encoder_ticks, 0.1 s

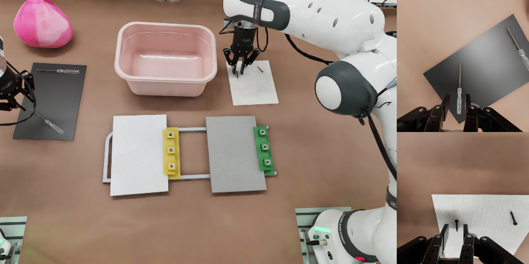R joints 22 58 -4 -63 11 98 13, 598 -274 24, -43 -2 -90, 6 -100 0, 25. L joints -32 -6 16 -154 1 149 -70, 399 419 118, 0 0 -100, 80 -60 1, 27. Camera 10 -9 859, 37 -11 -92, -4 -99 10
2304,2711,1997,1327,2172,3159,2192,25,1688,1979,2234,297,2062,3745,1250,27

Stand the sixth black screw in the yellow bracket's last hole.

2304,2715,1996,1323,2171,3175,2190,25,1688,1979,2234,297,2062,3745,1250,27
